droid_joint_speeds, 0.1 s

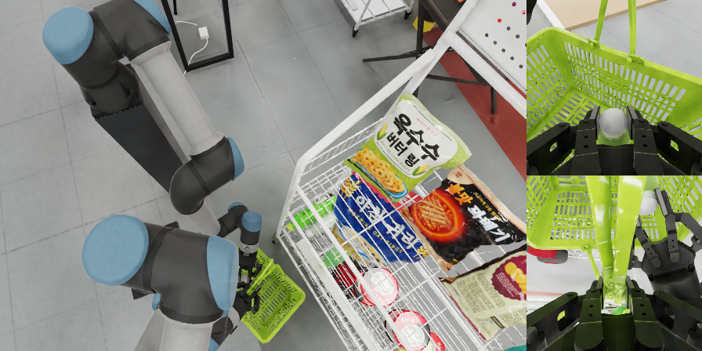R joints -303 21 118 -185 -69 22, 179 -383 412, 65 35 -68, -45 89 2, 21. L joints -256 40 39 -207 -121 36, 149 -337 291, -38 -63 -68, -84 55 -3, 29. Camera 210 -397 1634, 12 32 -94, 93 -36 0

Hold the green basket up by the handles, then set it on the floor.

[0.00, 0.00, 0.00, 0.00, 0.00, 0.00, 0.99, 0.00, 0.04, -0.08, 0.04, 0.00, 0.00, 1.00]
